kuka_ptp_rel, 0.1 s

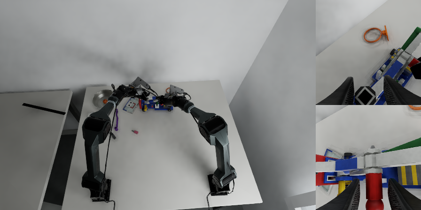R joints 26 119 -85 25 20 17, 474 -36 104, 53 40 -75, -5 -87 -49, 36. L joints -16 121 -94 -50 33 66, 514 66 152, 52 -56 -64, -73 -68 0, 38. Camera -187 15 1029, 57 -2 -82, -4 -100 -1

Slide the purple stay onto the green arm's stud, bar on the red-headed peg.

R: PTP_REL {A1 -0.27, A2 -2.12, A3 1.55, A4 -0.15, A5 0.46, A6 -0.17}
R: GRIP(36.8)
L: PTP_REL {A1 0.58, A2 -1.78, A3 1.64, A4 0.47, A5 0.60, A6 -0.49}
L: GRIP(38.5)
